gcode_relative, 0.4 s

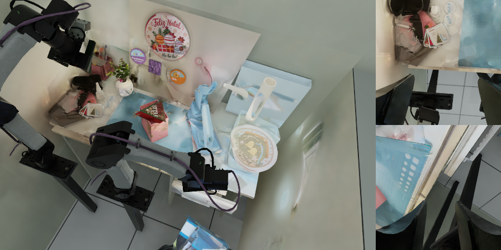R 115 -381 89, 41 -3 -91, -84 -40 -36, 38. L 279 117 318, 49 2 -87, 2 -100 -1, 87. Camera -215 -409 958, 54 10 -84, 33 -94 9

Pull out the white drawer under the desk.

T1 G91 G1 X-32.7 Y-39.3 Z-82.7 A6.6 B1.4 C-13.3 S25.2
